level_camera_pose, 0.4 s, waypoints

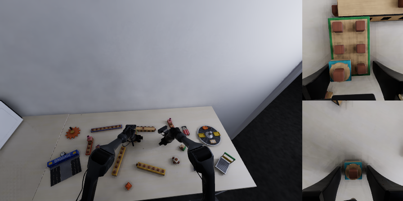R 139 956 471, -14 97 20, 83 0 56, 48. L -122 948 473, 1 97 24, 100 0 -1, 78. Camera 971, 2 72 69, 100 -2 0
R535739368486597520583500556048 L470737368501597524600500499078

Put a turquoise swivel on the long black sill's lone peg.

R535738368485597520583501556018 L470735371502596528600498500050
